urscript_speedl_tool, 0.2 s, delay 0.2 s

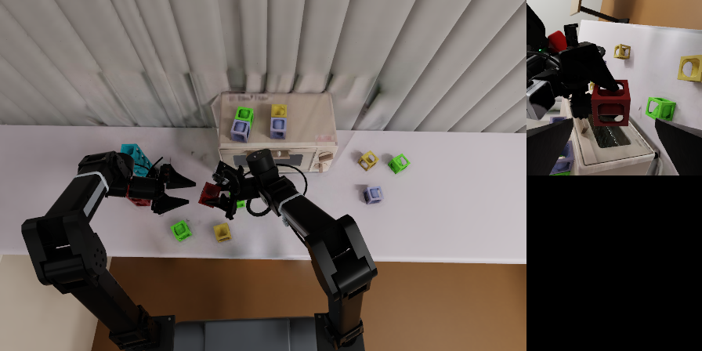R -142 771 284, -91 40 -1, -13 -32 -94, 45. L -202 749 282, 91 41 4, -39 88 -26, 84. Camera 960, 0 91 41, 100 0 0

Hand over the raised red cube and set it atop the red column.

speedl(in_tool([-0.002, -0.002, 0.002, 0.00, 0.00, 0.00]), a=5) # right
rq_move(179) # right
speedl(in_tool([-0.001, 0.002, 0.001, 0.00, 0.00, 0.00]), a=5) # left
rq_move(0) # left
